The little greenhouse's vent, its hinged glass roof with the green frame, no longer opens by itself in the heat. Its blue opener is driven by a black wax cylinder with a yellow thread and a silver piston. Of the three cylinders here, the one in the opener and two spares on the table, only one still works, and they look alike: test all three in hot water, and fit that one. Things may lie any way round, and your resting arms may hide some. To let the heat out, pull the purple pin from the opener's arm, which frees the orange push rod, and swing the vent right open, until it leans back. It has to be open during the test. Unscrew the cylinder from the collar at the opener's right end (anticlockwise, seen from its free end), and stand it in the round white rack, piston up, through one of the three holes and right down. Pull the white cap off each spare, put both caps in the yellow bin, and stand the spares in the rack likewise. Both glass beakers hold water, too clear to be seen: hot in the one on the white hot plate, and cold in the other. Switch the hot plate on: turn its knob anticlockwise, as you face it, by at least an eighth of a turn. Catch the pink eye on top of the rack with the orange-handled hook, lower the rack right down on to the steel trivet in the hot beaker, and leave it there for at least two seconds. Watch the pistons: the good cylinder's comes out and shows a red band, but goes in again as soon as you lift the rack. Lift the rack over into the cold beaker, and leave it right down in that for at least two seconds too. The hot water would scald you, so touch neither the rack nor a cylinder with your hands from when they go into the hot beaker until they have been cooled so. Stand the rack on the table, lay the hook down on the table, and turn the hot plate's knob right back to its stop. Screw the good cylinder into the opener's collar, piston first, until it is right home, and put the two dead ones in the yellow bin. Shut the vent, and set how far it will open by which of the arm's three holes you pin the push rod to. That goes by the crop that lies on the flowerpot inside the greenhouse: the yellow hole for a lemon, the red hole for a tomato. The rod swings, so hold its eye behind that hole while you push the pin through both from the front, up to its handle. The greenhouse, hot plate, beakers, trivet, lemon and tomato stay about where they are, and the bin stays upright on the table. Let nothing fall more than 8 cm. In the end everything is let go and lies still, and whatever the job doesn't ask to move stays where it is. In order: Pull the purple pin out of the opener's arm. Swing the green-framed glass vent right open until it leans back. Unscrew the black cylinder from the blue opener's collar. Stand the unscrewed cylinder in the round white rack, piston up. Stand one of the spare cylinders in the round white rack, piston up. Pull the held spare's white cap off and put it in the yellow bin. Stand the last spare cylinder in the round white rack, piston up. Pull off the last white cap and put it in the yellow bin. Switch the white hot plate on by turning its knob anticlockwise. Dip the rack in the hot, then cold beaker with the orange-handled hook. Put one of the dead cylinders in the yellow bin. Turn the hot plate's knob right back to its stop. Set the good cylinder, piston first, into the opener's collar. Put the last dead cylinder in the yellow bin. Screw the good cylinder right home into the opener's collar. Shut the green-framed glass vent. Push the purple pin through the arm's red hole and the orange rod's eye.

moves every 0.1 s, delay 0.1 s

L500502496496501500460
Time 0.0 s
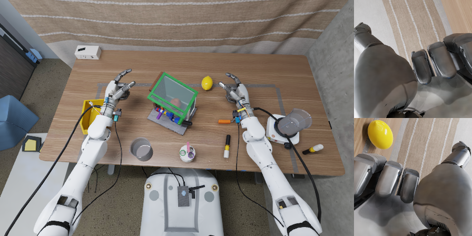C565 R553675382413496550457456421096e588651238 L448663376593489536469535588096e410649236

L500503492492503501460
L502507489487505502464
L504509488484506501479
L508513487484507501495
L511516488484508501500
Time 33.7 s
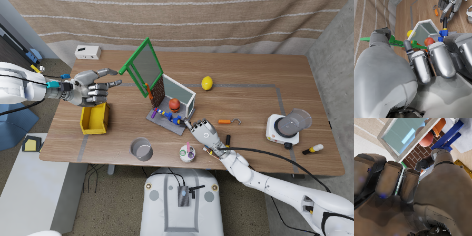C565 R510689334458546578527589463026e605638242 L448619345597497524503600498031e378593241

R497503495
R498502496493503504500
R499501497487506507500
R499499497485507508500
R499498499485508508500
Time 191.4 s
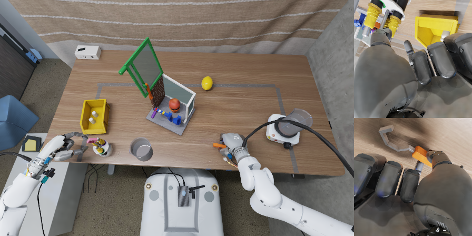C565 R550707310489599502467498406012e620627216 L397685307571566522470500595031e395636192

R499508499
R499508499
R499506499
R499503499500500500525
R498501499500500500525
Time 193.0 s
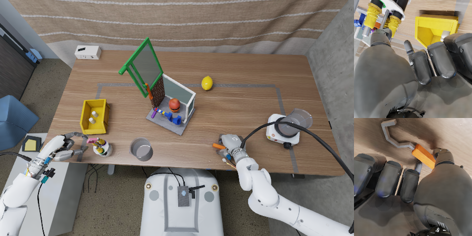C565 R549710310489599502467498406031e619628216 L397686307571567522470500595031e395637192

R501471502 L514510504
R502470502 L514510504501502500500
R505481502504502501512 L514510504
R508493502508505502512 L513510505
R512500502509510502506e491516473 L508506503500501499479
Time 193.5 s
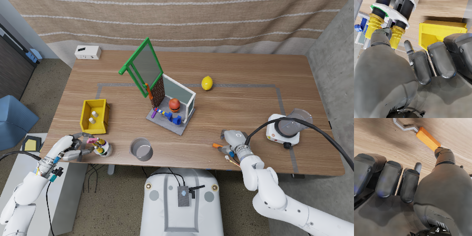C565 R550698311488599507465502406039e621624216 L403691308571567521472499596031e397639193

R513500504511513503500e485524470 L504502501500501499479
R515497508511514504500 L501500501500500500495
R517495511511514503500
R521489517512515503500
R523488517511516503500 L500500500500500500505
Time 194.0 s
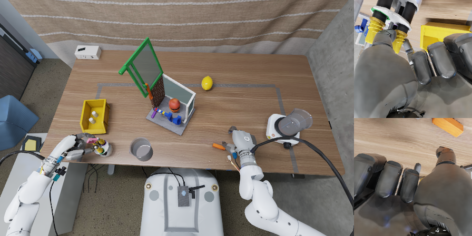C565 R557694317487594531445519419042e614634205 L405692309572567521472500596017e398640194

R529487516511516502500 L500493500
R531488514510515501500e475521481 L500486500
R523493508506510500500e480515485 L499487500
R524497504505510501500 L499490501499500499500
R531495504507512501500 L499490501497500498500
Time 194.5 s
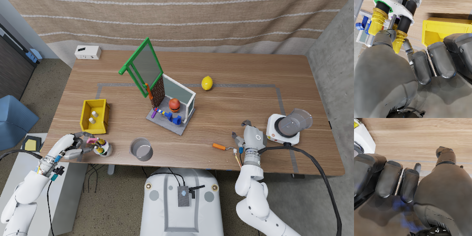C565 R570688324495587549427530438042e603644197 L405688309572566521472500596017e397639192

R529495503506511500500 L499490502
R530498498504511500500 L499491503496501498500
R535498496505513500500 L499491504493500497500
R536500494505512500500e477509483 L499492504492500498500
R535504490504512500500e476508481 L500491503494501498500
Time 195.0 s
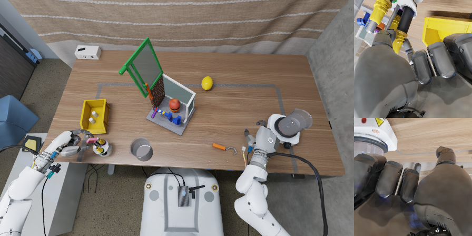C565 R585685325505581558417536458042e595648192 L404684310575564515472510596017e394635191

R536508485503513499500 L499491503495501499500
R537508484503512499500 L499491504496500499500
R523505490501507499500 L500493503
R523507487501508499500 L500492502499500500500
R527509483502510499500e479504488 L499489502
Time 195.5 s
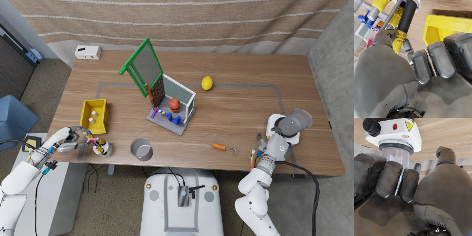C565 R599687319517578561411538475042e586651185 L404681312576564510473517595017e392632191

R532514478501512499500 L499485503499500500500
R521511485500508499500 L500489502
R519512485500507499500 L500495501
R523514481500509498500
R528518476499512498500
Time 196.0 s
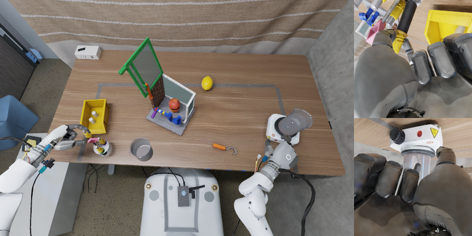C565 R610692312527576559409541490042e578653182 L403677312576564510472519594017e391630191

R518513484499508499500
R515514488499508499500
R517514489499509498500
R516516489498509499500
R514513491498507499500
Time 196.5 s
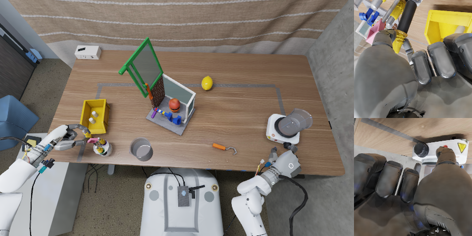C565 R619699304538576552410543503042e570655183 L403677312576564510473519594017e390630191

R511510493499506498500e483505506
R509508497499505498500e483505509
R507510500498504500500
R507507502498504500500
R507506502499504499500
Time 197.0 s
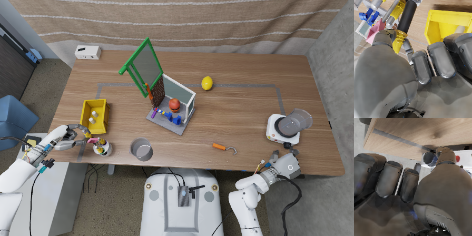C565 R623704302544577546411545510042e564657187 L403677312576564510473519594017e390630191

R506505502499503499500
R506506501499503499500
R505504501499503499500e487503509
R503503500e488502505
R501503499
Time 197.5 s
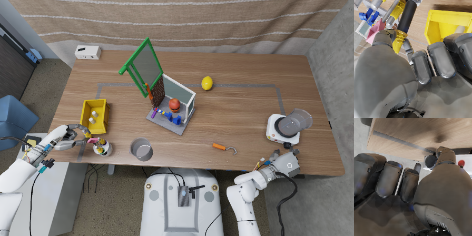C565 R625706303547577543413547513042e561659192 L403677312576564510473519594017e390630191

R502501499
hold
R502500499
hold
hold
hold
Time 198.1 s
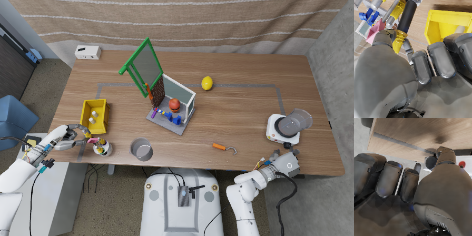C565 R625706303547577543412546514042e560659193 L403677312576564510473519594017e390630191

hold
R503500507 L498498507502500504500
R506499514500498500500 L495496514503500509500
R509496520 L492493524506500514500
R510495520500498499500 L489491529508501516500
R506496513500499499477 L488490531508502516500
R503497505501500499477 L487492531508502517500
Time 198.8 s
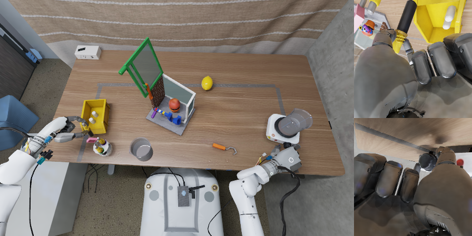C565 R628706309546577543412546511036e563660196 L400675322562577515471505596017e388629195

R501500501500500500493 L487492531509503517500
R500500501500500500495 L488491530510504516500
R500500501500500500495 L489492528510504516500
R500500501500500500495 L490492526509505516500
R500500501500500501505e494500499 L493493523509506515500
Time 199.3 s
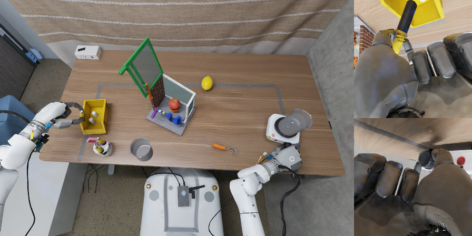C565 R629706310547577544412547512029e564660197 L393672336537589526479481596017e385627206

Re494500499 L494493522509507515500
R500500501501500502500 L496497519508507515500
L497497518508508515500
R500500501501499502500 L500500514508509514500
L500503512508509514500
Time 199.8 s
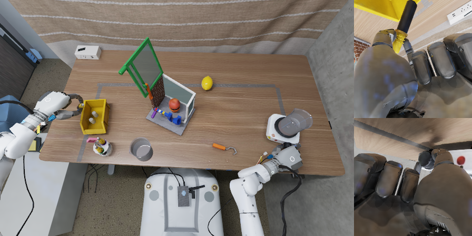C565 R629706310546577544412545512029e563660197 L391670346516592537500463593017e383625215

R500500501501499504500 L501508510507509514500
R500500501501500505500 L502511508507510514500
R499500501501500506500 L503515506506511514500
R499500501501500507500 L503519505505510514500
R500500501502499507500 L502522505504509513500
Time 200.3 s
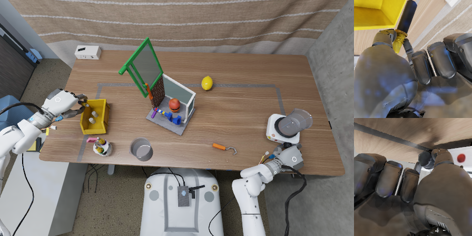C565 R629706310540580545409539513029e563660196 L391676350499588547528455585017e383623222

R500500501502499506500 L502521505503508511500
R499500500501499505500 L501518504502506508500
R499500500501500504500 L501511503502504505500
R499500500501500504500e494500498 L500509503501503504500
R499500500501500504500 L500510503500502503500
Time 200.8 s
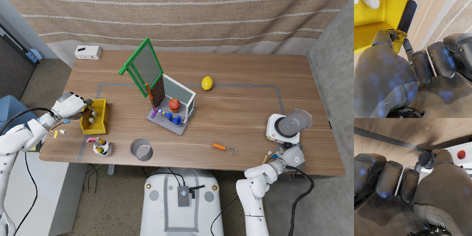C565 R629705310533582547406530513029e564660194 L392684352491585552544456578017e384623227

R499500500501500504500 L500509503500502503500
R499500501501499503500 L501508502501502503500
R499500501501499503500 L501508502501502503500
R499500500501500503500 L501508502
R499500500501500506500 L500505501
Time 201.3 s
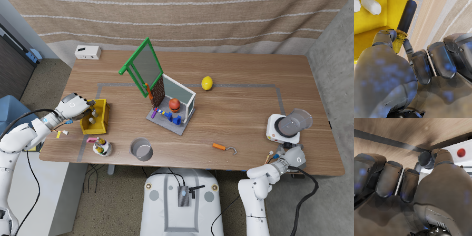C565 R629705310529583548404525514029e563659194 L392688353488584553549458576017e384624230

R499500500502500508500 L500502501
R499500500502500509500
R499500500502499509500
R499500500502500509500
R500500500502500509500
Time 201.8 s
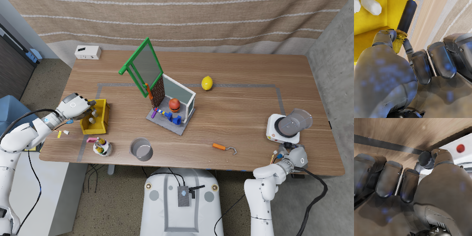C565 R629705310518584551402512515028e564659193 L392688353488584553550458576017e384624230

R499500500502500510500
R499500500502500510500
R500500500502500509500
R500500500503500509500e495500500
R500500500503500509500e495500500
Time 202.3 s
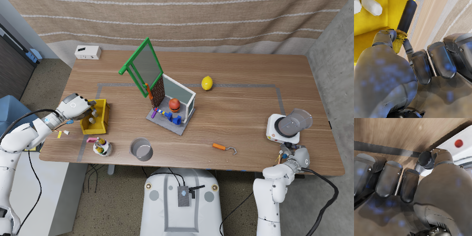C565 R629705310504584554401495515028e565659192 L392689353488584553550458576017e385624230

R499500500502500509500
R499500500502499509500
R500500500503499509500
R500500500503499509500
R499501500502499509500
